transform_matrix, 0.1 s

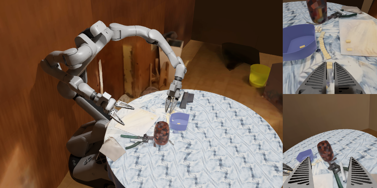R 335 -264 189, 92 -1 -38, -13 -95 -29, 119. L 514 79 23, -8 -65 -75, -99 12 0, 23. Camera 855 -1468 1255, -28 78 -56, 94 34 0
right matrix: 0.356 -0.134 0.925 0.335 -0.321 -0.947 -0.014 -0.264 0.878 -0.292 -0.380 0.189; gripper: 0.119
left matrix: -0.092 -0.992 -0.084 0.514 -0.749 0.125 -0.651 0.079 0.656 0.003 -0.754 0.023; gripper: 0.023

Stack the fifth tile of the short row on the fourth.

left matrix: -0.093 -0.992 -0.080 0.515 -0.746 0.123 -0.654 0.078 0.659 -0.001 -0.752 0.021
